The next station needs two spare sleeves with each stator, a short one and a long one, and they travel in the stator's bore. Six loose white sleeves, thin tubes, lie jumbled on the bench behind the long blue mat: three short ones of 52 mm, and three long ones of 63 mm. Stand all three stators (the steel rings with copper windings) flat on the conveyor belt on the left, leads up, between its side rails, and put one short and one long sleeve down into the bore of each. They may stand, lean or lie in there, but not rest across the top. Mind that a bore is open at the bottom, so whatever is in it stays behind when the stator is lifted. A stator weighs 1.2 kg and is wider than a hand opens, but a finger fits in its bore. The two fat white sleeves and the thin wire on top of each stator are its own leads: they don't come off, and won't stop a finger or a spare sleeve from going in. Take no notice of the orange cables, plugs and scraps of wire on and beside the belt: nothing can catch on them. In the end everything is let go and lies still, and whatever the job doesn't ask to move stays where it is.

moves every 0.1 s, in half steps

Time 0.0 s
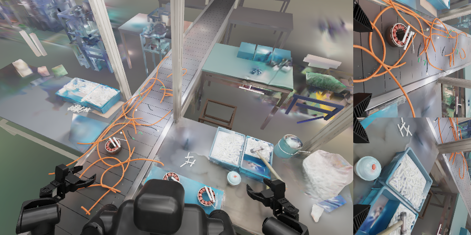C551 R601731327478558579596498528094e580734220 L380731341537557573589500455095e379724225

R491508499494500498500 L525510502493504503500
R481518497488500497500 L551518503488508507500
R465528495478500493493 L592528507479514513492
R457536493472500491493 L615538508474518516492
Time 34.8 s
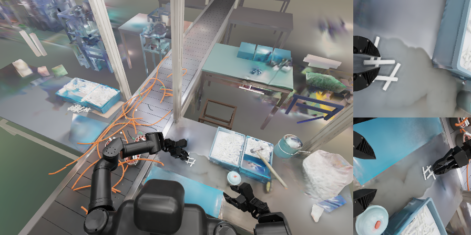C551 R571752319458571557581500559051e583698201 L518785384564576495492500400017e414703343

L496508502502498501483
L497506501501498503483
L499504497499500502489
L499502497500500500493
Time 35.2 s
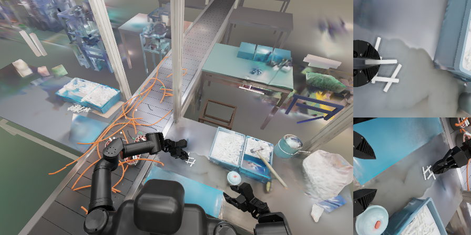C551 R571752319458571557581500559051e583698201 L518785385564577496493501400007e414703343

L498500499500500500493
L498502499499500502493
hold
hold
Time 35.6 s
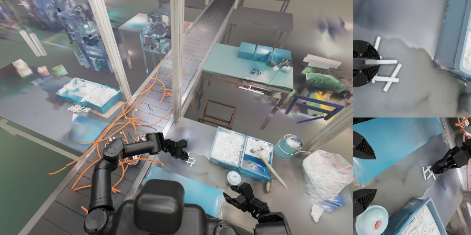C551 R571752319458571557581500559051e583698201 L518786384564577496493501400007e414703343

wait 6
L497474501
L497450501
L463426509501496506493
L426422513502494511493
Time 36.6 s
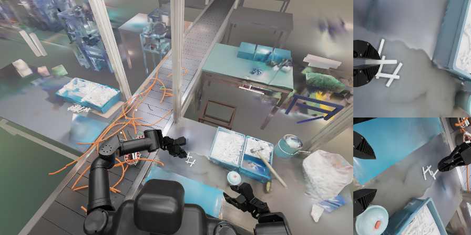C551 R571752319458571557581500559051e583698201 L512777385560580497495500400007e410696343

L391434523503492517493
L378452519503490521493
L370464521500490524493
L371462519500490524493
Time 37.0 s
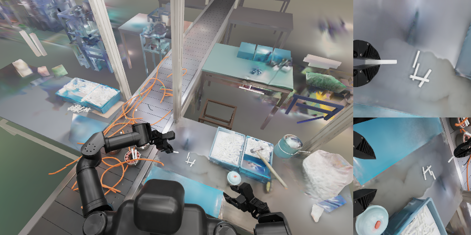C551 R571752319458571557581500559051e583698201 L487768389547588500502499400007e397685339

L369466523503490524493
L370468521500490524493
L367476521499488523493
L366480523500488524493
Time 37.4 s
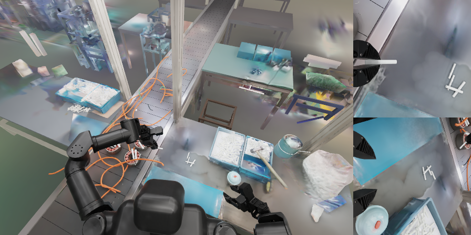C551 R571752319458571557581500559051e583698201 L459762393531595503510500401007e388676334

L363490521499490523493
L367492521499490523493
L363498524498488525493
L363498524496488524493
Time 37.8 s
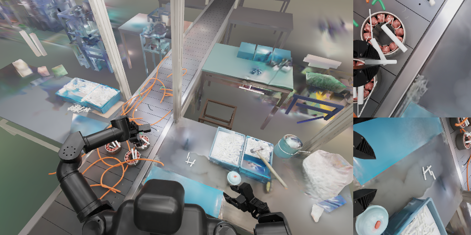C551 R571752319458571557581500559051e583698201 L431762397513599502517500402007e383672330

L362500523496488524493e481498485
L362500523496488524493e483502489
L364504519494488523493
L363504521494488523493
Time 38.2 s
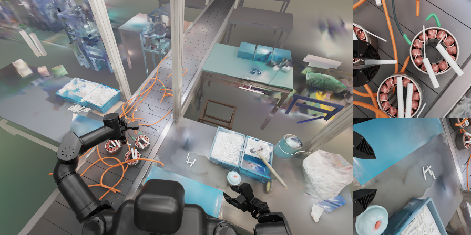C551 R571752319458571557581500559051e583698201 L403762402496600499525500403007e381672328

L366502520494488523493
L370500521494490523493
L400500517496492517493
L426504510497494512493
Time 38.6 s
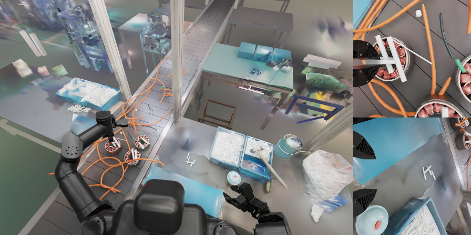C551 R571752319458571557581500559051e583698201 L380761405483598495532501405007e382673329

L465506505498498506493
L490504500
hold
hold
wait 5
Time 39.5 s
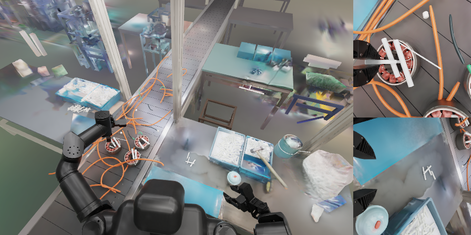C551 R571752319458571557581500559051e583698201 L377762405481598494533501405007e383674330

L500526500
L500550500
L501566496
L503568499
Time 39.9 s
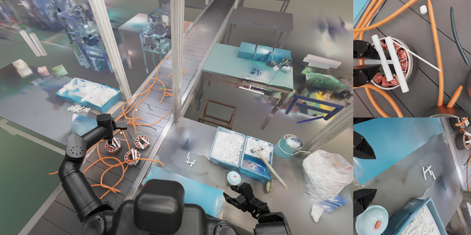C551 R571752319458571557581500559051e583698201 L377772406481598495532501405007e383678331

L503554499
L502540497
L503518499498498499514
L503508499498500499508
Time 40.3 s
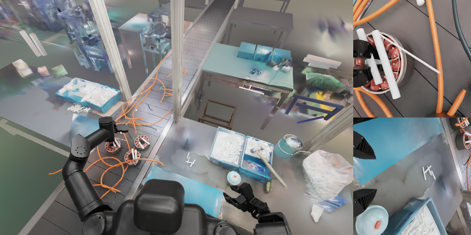C551 R571752319458571557581500559051e583698201 L377778405481598494533500405011e385682332

L503500502500500500506
hold
hold
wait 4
L500476500
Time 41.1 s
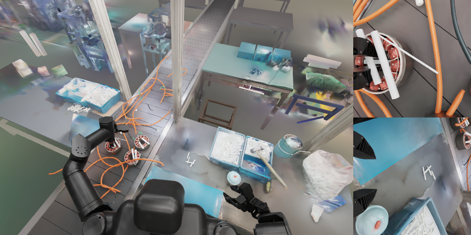C551 R571752319458571557581500559051e583698201 L377778405481598494533500405014e385682332

L503452499
L542444495503506492500
L582452485506510484500
L615474479507516478500
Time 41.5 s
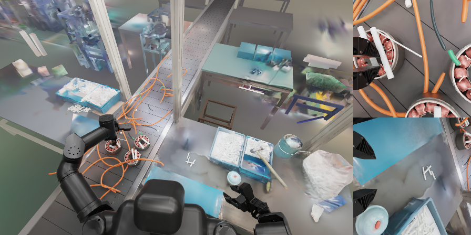C551 R571752319458571557581500559051e583698201 L389769403488599496528500404014e382676330

L628490478508518477500
L632500473504518476500
L633498474504516476500
L630500475504516476500
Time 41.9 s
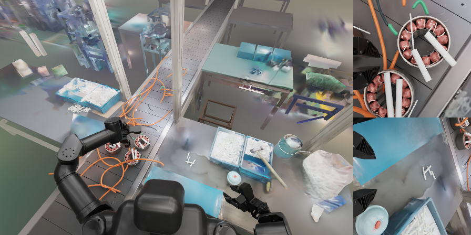C551 R571752319458571557581500559051e583698201 L415769399504600501517500401014e380675328

L631502470504518476500
L633504471502518475500
L634504470502518475500
L633504471502518475500
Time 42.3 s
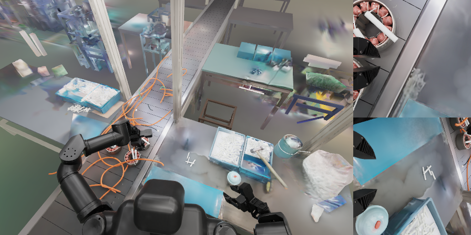C551 R571752319458571557581500559051e583698201 L442769393522598502505501400014e382678330

L633502471500518476500
L633502471498518474500
L633504471500518476500e532536524
L629508474500516476500
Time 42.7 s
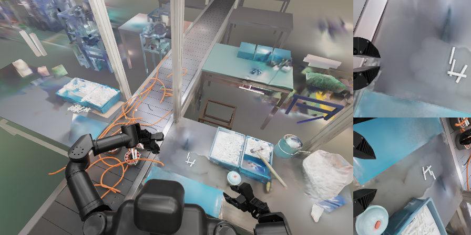C551 R571752319458571557581500559051e583698201 L469770388539592498493501400014e388684335

L632512473498516474500
L629520474495516475500
L627526472494516477500
L622532473494516477500
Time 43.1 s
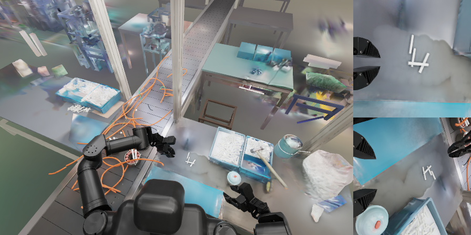C551 R571752319458571557581500559051e583698201 L496774382554584490481501402014e399692340

L615536476496516478500
L586534483497510483500
L562526486496508488500
L528512497497504493500
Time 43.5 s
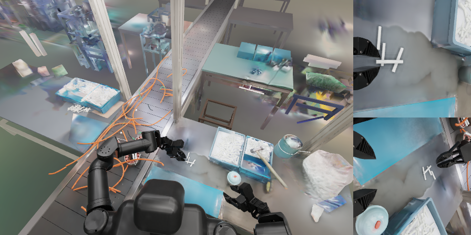C551 R571752319458571557581500559051e583698201 L513779378562577484473501404014e409700342

L507504500
L498500503
hold
hold
L514508497
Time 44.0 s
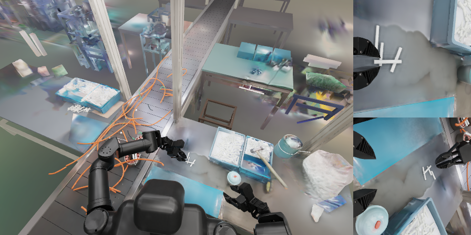C551 R571752319458571557581500559051e583698201 L513780378562577483473500404014e410702342

L529518493
L530528491
L518534495
L507528500
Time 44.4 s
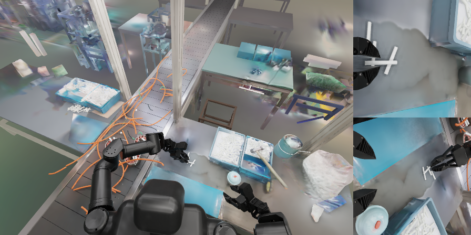C551 R571752319458571557581500559051e583698201 L518784377562576483473500404014e414704342

L503518499
L500508500502500501485
L500506500502500501485
L499504497500500500491
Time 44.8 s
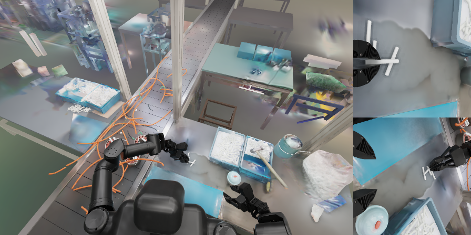C551 R571752319458571557581500559051e583698201 L518786377562577484473501404007e415705342

L498502499499500502493
L498504499499500502493
L498504499500500500493
hold
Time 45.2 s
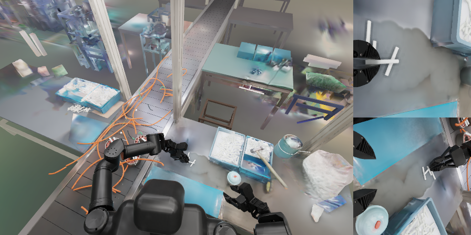C551 R571752319458571557581500559051e583698201 L519786377562576483473501404007e415705342

hold
hold
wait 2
L498478499
L498454499
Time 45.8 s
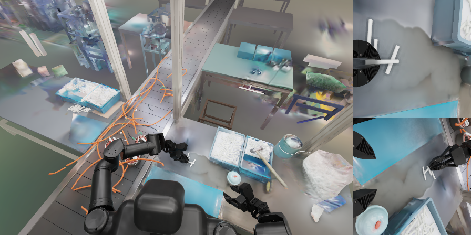C551 R571752319458571557581500559051e583698201 L518785377562577483473500404007e414703342

L472422517505498511493
L444406532508496520493
L414412548511496529493
L398432552511496534493
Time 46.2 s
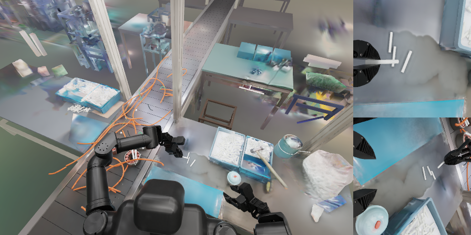C551 R571752319458571557581500559051e583698201 L504771382547587488476499403007e409690343

L387446557513494538493
L385450555512492539493
L385458555510492538493
L382466558510494538493
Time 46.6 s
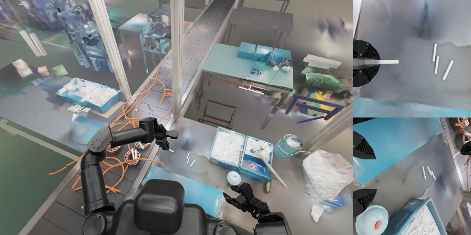C551 R571752319458571557581500559051e583698201 L479764393521598495481499402007e407677342

L379478558509494540493
L382484558509492540494
L380490556509492540494
L379492558509494540494
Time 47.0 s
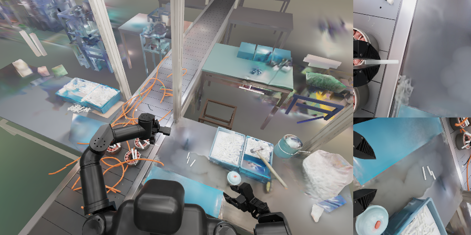C551 R571752319458571557581500559051e583698201 L453763403492600501485500401007e410671342

L383494556508494539494
L388494552504492537494
L414494541504494527494
L438494531504496519494e507514504
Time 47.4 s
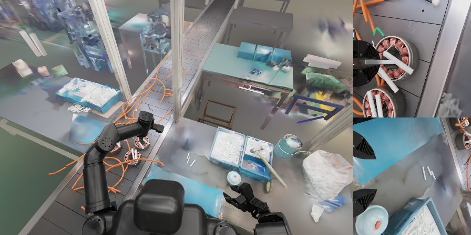C551 R571752319458571557581500559051e583698201 L432762412468595503489500401007e414671343

L471496514502498511494
L498500503
L506496502
L508494503
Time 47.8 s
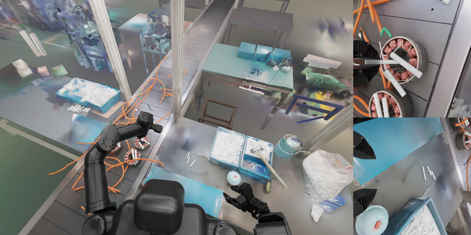C551 R571752319458571557581500559051e583698201 L429763413465594503490500400007e414672343

L508494503
L508494503
L505496503
L503496502
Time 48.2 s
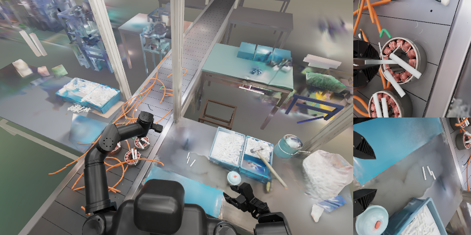C551 R571752319458571557581500559051e583698201 L430762413465594504490500400007e414673343

hold
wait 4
L499524502
L498548506
L496566502
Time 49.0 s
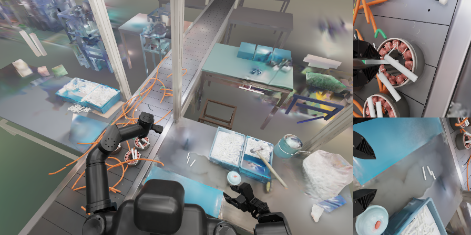C551 R571752319458571557581500559051e583698201 L430767414466594504490501400007e415676344

L497568501
L498554499
L499542497
L498522499500500500514
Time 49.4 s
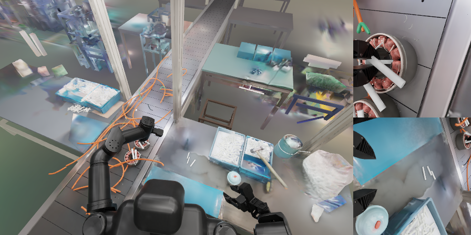C551 R571752319458571557581500559051e583698201 L430777414466594504490500400007e417682345

L498510499500500500508e493516500
L498504503500500500506e491512499
L497506498
L497504498
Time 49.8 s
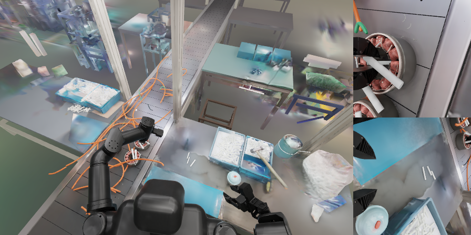C551 R571752319458571557581500559051e583698201 L430777414466594504490500401014e416683345

hold
hold
hold
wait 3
L503478499
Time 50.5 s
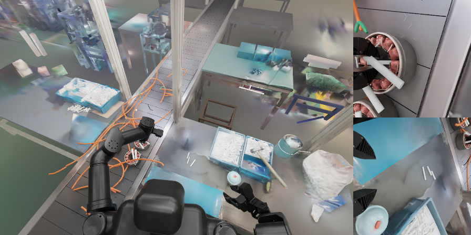C551 R571752319458571557581500559051e583698201 L430777414466594503490500400014e416683345

L504454498
L543446483501482484500
L582456464500466471500
L615478452503458463500
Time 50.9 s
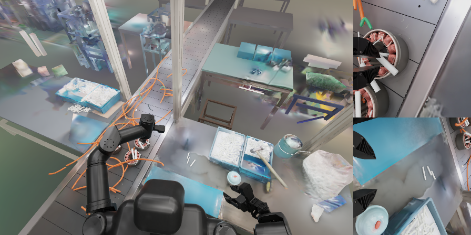C551 R571752319458571557581500559051e583698201 L440769409478598499508501400014e415680344

L623494446507454461500
L626506438508452460500
L627506436510452461500
L630504436512454460500
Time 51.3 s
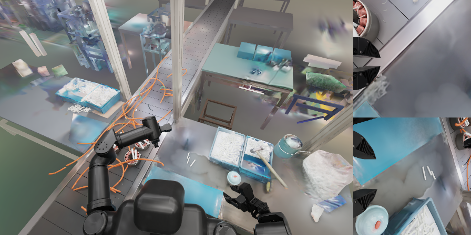C551 R571752319458571557581500559051e583698201 L464770398503600505541503409014e413689344

L634506434514454458500
L637504436522444460500e476600479
L659506422529432454500e457622466
L679510411536418450500e455648453
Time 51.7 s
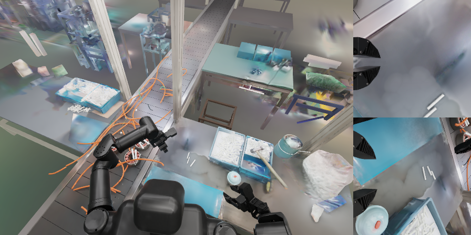C551 R571752319458571557581500559051e583698201 L482773393519597517553504416014e412701342

L685512398540402448500e467670439
L672522384538392451500e495682429
L649538372534388457500e532686420
L612548370520404467500e555660426
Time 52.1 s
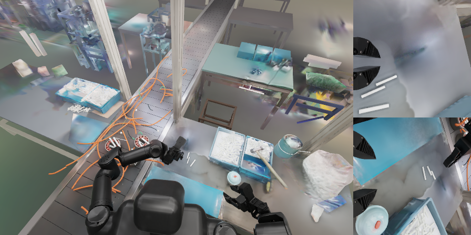C551 R571752319458571557581500559051e583698201 L508775387528580553584507445014e412720336

L585550374511428476500e568626435
L549534413502464487500e547570459
L522516460496494495500
hold
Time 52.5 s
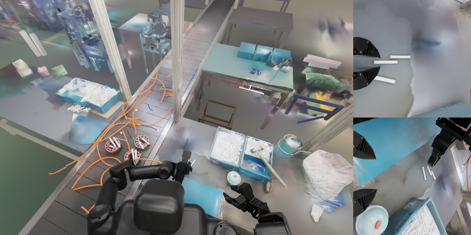C551 R571752319458571557581500559051e583698201 L517781373521577560594501466014e420734329

hold
hold
L506508516
L511518529
L510526528
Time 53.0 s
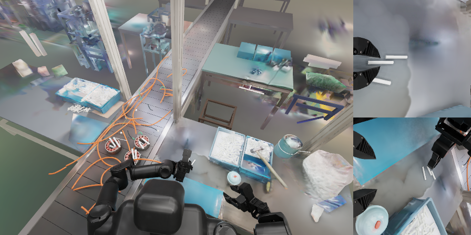C551 R571752319458571557581500559051e583698201 L518783377521577560594500467014e421734329

L507532519
L504526508e503492507
L503516499e500492507
L503504499500502500486
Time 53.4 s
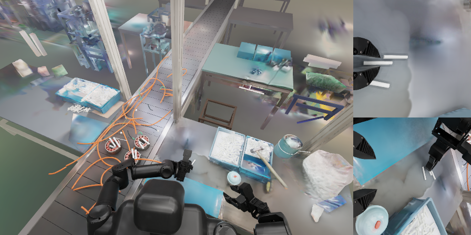C551 R571752319458571557581500559051e583698201 L519787378521577560594501467011e422733330

L501502498500502500486
L500502500500500500491
L500502500500500500494
L500502500500500500494
L500502500500502500494
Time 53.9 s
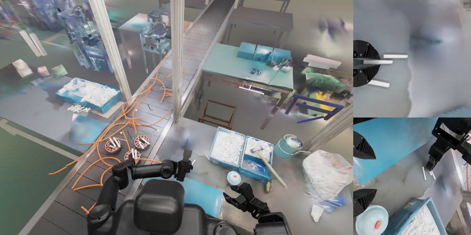C551 R571752319458571557581500559051e583698201 L519787378521577560594500467007e422732330

L498478499
L497454501
L470426516491514503494
L442416529480528508494
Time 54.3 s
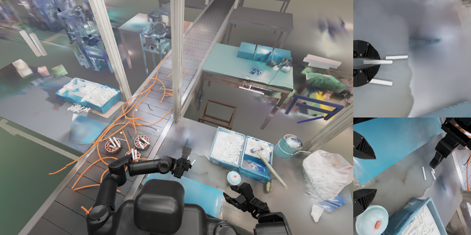C551 R571752319458571557581500559051e583698201 L515780378524582552591500459007e418726334

L406418557477538513494e428372553
L395432559473546518494e447358546
L373446571475546526494
L376454566474548528494
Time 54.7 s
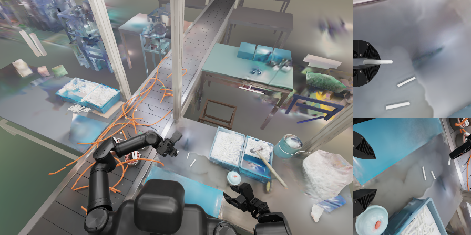C551 R571752319458571557581500559051e583698201 L493769387525594524571499429007e409702342

L373464566476548532494
L377468561478546536494
L369478554478552540494e547360505
L338480565475562551494e549352499
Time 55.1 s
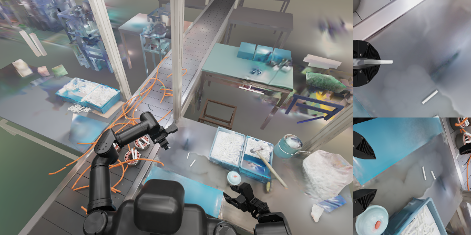C551 R571752319458571557581500559051e583698201 L479767395516598509551499414007e416687345

L302478579477572562494e547366495
L268474587477582574494e540392491
L247470585478586582494e526418491
L238470577482584587494e510444492
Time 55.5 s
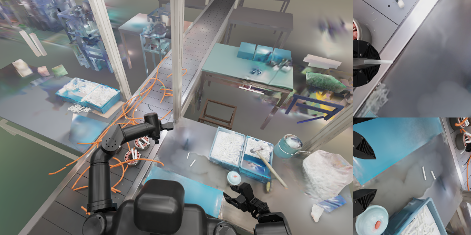C551 R571752319458571557581500559051e583698201 L457767408492600502516504401007e420675344

L273472557486566578494e497466493
L347482537494540552494
L447494515499516519494
L492498502
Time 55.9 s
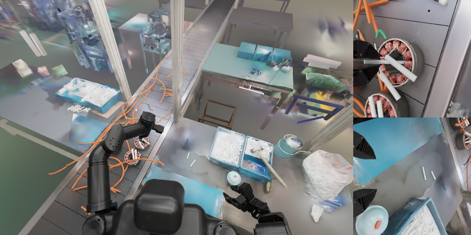C551 R571752319458571557581500559051e583698201 L431765414464593504490501400007e419672344

hold
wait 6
L500520500
L500540500
L499556497
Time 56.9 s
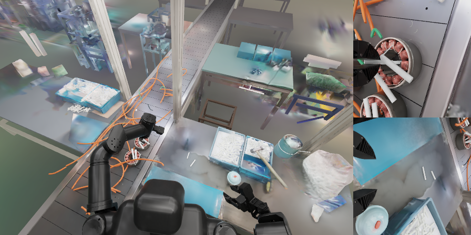C551 R571752319458571557581500559051e583698201 L431769414463593504490501401007e420674344

L498556499
L500544500e495540504
L503534499e492534502
L502522497498498496514
